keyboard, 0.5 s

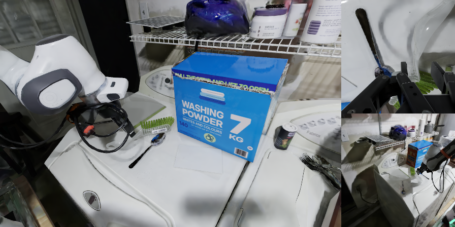R -177 383 453, 22 95 20, -67 0 74, 37. Camera 451, -4 57 82, 100 7 0

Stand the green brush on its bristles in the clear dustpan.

> d7 f37 w8 x1
